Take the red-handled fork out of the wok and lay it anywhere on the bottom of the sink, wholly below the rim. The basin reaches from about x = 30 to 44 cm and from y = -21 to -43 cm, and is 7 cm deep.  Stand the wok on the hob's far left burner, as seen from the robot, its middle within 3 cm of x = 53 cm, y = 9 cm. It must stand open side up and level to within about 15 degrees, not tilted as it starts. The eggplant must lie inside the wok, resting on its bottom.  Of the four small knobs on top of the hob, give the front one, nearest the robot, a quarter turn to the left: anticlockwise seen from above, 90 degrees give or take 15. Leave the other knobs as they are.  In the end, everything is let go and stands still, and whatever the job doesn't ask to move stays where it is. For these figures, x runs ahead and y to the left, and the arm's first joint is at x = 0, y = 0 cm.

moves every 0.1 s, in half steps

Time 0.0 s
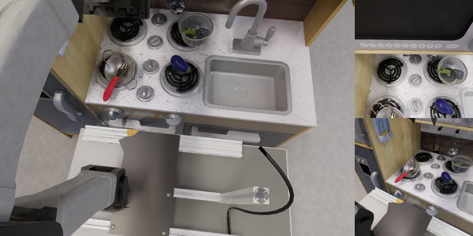C570 R477591345508568573599499489073

R492526488495502506490
R484554477491502511490
R476582465486504518500
R479582464482504516500
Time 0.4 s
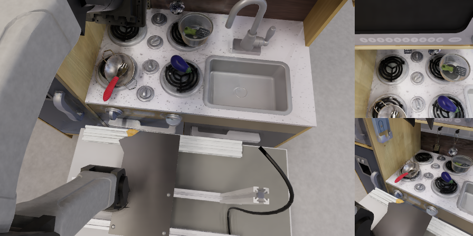C570 R475596343507569572599502488064

R474586464478504519490
R471588463480506520490
R465602456479506523500
R471582463483504519500
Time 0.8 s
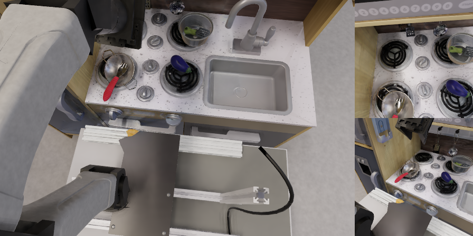C570 R473605340504574567599508486054

R465580465482504521495
R461582465482504521495
R454598456479504523500
R463580460481504518500
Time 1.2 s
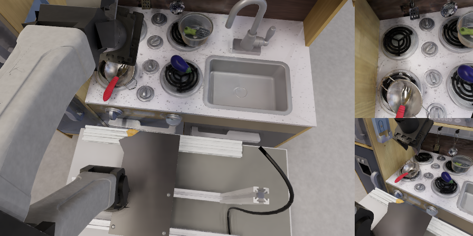C570 R469615336499578563597515483048

R462580461480504520500
R457582463480506520500
R453594457478506521500
R460584458477504518500
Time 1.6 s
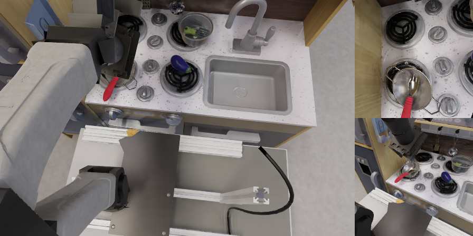C570 R464624333494580560596521481048

R467580461477504516500
R470574465480504515500
R469572462478504514500
R471568461478504514500
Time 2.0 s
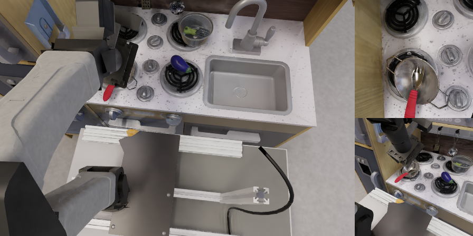C570 R460631331489582556594527479048

R476560465480504511500
R480556467483502510500
R480552467483502508500
R482552466482502507500
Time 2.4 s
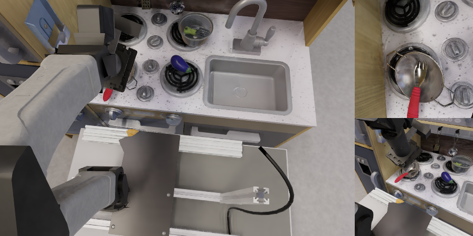C570 R458634330488583555593529477048

R483552464482502507500
R483552464482502507500
R485546465483502508500
R488540468484500506500
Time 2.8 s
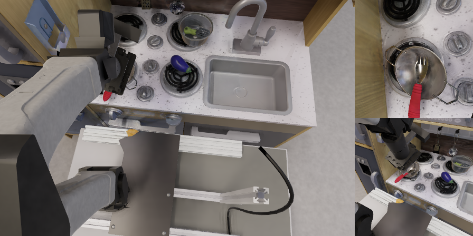C570 R456637330486583553592531476048

R491536470485500504500
R493534471486500502500
R493534471486500502500
R493534471486500502500
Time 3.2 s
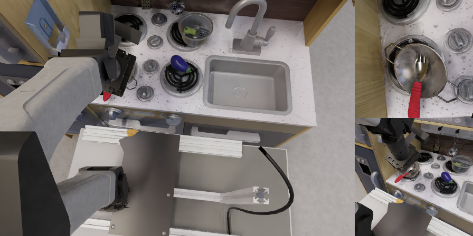C570 R456638328485585551592531475048

R494528475488500501500
R496516485493500501500
R498506495
hold
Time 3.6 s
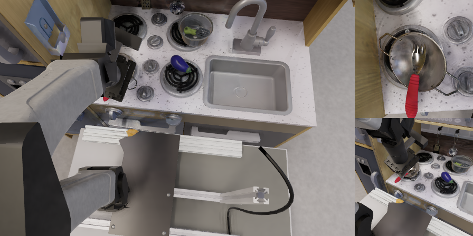C570 R455641326485586548592531474048

hold
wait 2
R493522510498508505496
R489540519498514510500
R490538513496514509500
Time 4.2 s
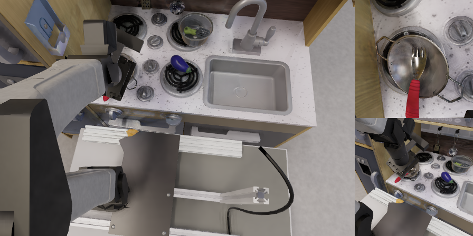C570 R454645328484586548590533471042

R491534509495512506500
R493526516499510506500
R494526519500510504500
R496520509498508504500
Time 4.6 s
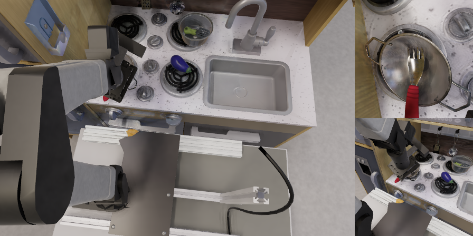C570 R453650330484586548587535466042

R496516509
R500514511
R499514513
R500514511
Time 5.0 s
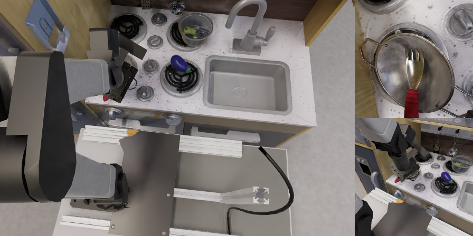C570 R452653331484586548586536465042

R500514511
R500512511
R500508509
R501504507
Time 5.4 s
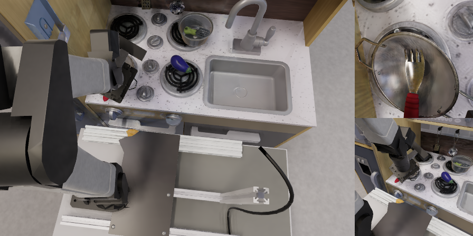C570 R452655332483586547586536465042

R503502508
R503500508
R504500506502500496460
R503498508502500496460
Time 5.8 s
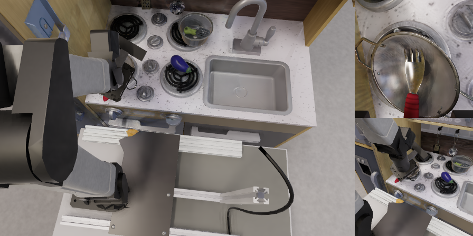C570 R452655332483586547586536465023

R503498508502500496472
R504498506502500496482
R504498506502500496482
R504498506501500498482
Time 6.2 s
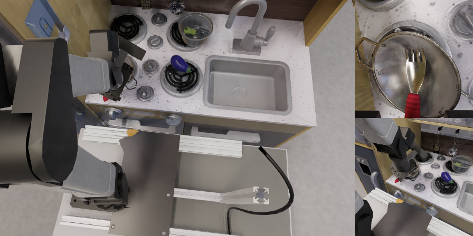C570 R452655332483586547586536465018

R504498506
R504498506
R504498506
R504498506
R503498503
R503498503
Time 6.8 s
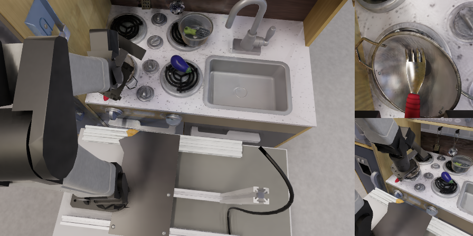C570 R452655333484586548587536465018

hold
hold
R502458495
R506420487
R536396488506510501490
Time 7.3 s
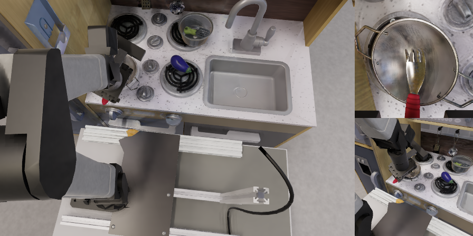C570 R453650328485590541587532462018

R566388503513520499490
R583422504512526499490
R585456501507526499490
R584478494501526498490
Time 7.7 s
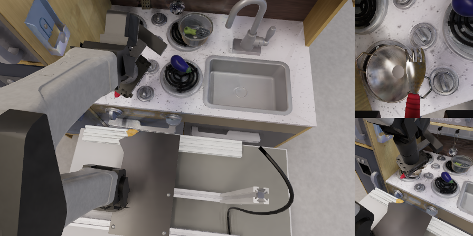C570 R467640327493589544580531449018

R562482495501518498490
R562480499503518497490
R570482500503520497490
R585484496502526496490
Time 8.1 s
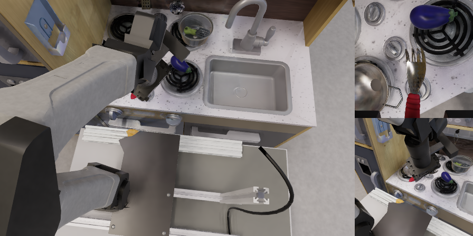C570 R477639326499590543574529440018

R566488499501518498490
R565494501500518500490
R571498503498520499490
R583498504498524499490
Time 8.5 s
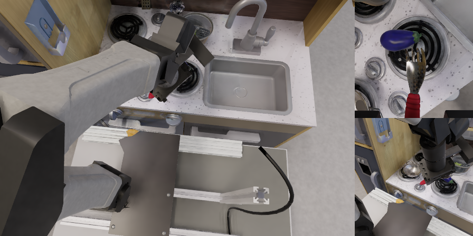C570 R491639326507591541565527429018

R564496504498518499490
R565500507499518497490
R571504512498520499490
R585506516496524498490
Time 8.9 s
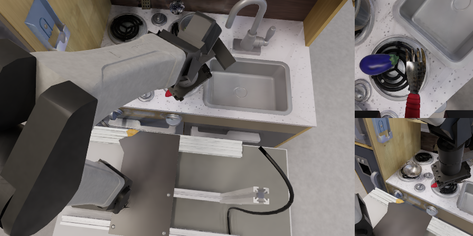C570 R502640327511592537556525421018

R568502515499518497490
R566502518500518496490
R571506523499520497490
R585512529499524497490
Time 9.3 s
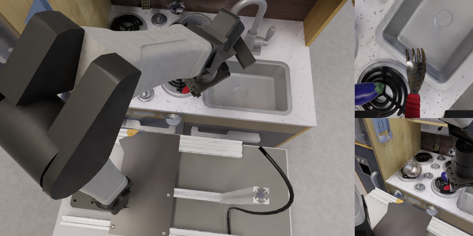C570 R512641329515593534551523417018

R566508523501520498490
R566508525501520498490
R569508531501522498490
R580514536501526498490
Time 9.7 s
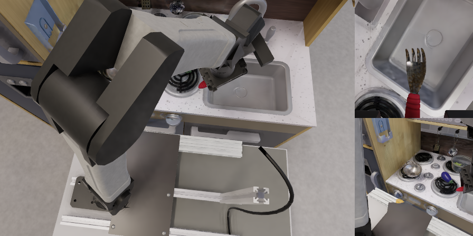C570 R525644335520593531542520412018

R562512523500522500490
R560514522498522499490
R567514526498524499490
R580518531498526499490
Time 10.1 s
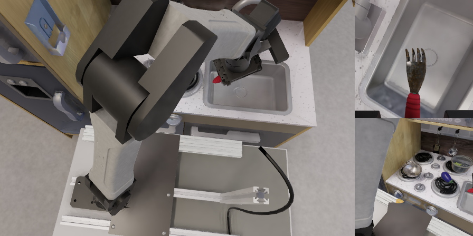C570 R536647340524593527534518408018

R561516521500522500490
R554532517500520500490
R549546517499520502490
R552558521499520502490
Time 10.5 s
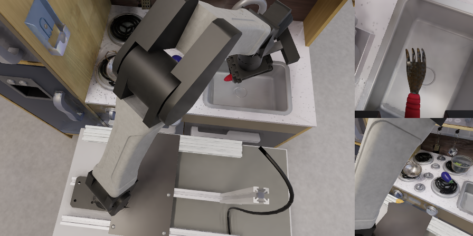C570 R544653343526594523527516405018

R540572513500516500490
R529572509503512499490
R518568504502510501490
R509548500501508503490
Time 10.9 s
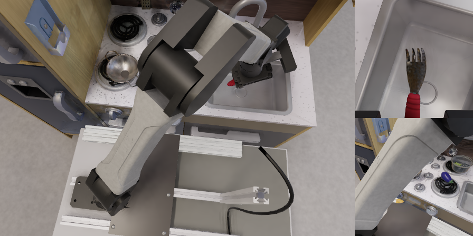C570 R549663345528593522524516404018

R505542498501508503490
R506536501504506502490
R506536501504506502490
R500538496501506503490
